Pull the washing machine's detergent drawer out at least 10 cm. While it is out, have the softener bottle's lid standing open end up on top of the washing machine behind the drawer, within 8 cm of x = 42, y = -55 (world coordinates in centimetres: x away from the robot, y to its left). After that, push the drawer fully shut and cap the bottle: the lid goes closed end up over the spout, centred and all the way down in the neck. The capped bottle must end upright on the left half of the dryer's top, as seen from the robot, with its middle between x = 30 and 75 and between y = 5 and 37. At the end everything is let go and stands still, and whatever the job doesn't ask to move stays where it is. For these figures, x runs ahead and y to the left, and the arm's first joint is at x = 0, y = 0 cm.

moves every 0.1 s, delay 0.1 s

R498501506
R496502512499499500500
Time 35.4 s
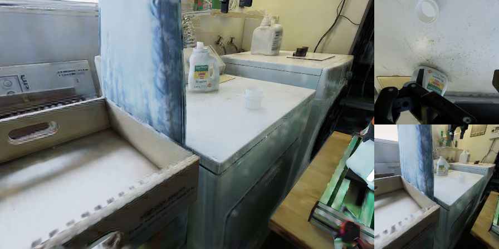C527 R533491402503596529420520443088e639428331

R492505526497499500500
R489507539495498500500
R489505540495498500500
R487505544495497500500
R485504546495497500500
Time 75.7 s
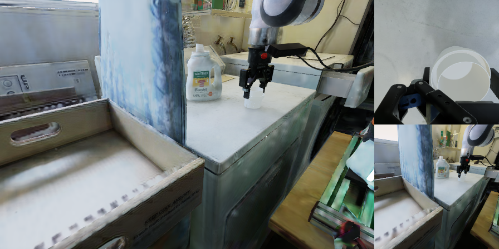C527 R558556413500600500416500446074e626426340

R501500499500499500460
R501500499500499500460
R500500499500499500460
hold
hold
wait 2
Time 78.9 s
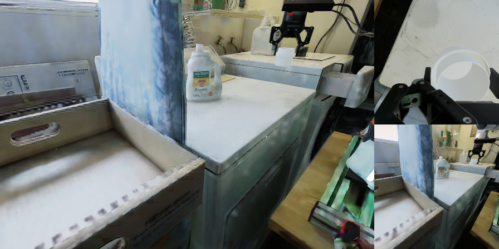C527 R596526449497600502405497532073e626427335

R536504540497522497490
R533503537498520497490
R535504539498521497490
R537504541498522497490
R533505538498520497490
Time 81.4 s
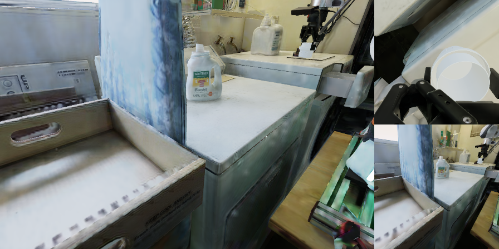C527 R648526503497600504492496600073e634431384

R537516531495517497490
R534519528496514497490
R530521524496511497490
R526521520496509497490
R521519515496507497490
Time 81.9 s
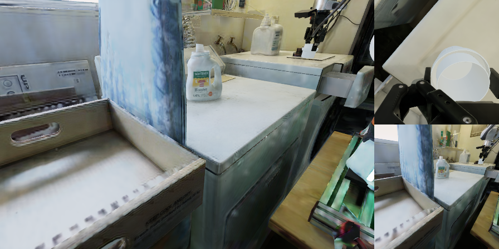C527 R657528512497600504507497600073e637436393

R518520511496506497490
R515520507496505497490
R514521505496504497490
R513520505496504497490
R513520505496504497490
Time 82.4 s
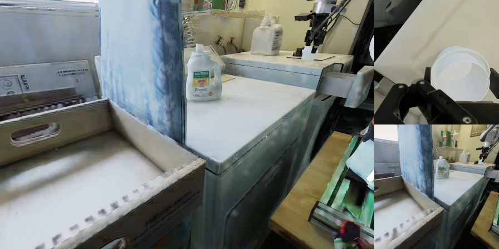C527 R659531514498600503509497600073e638438397

R513520505497504497490
R512519504497503497490
R512518504497503497490
R512516504497503497490
R512515504498503497490
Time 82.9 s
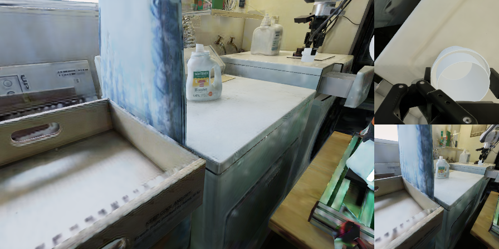C527 R659534514497600502509499600073e638439398

R512514505498503497490
R512514505498503497490
R512514505498503497490
R511512504498503497490
R508509504499502498490
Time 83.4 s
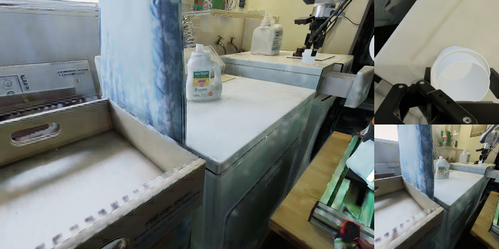C527 R661536514498600501511500599073e638440399

R504504503
R502503501
R500503499
R500503498
R499503498
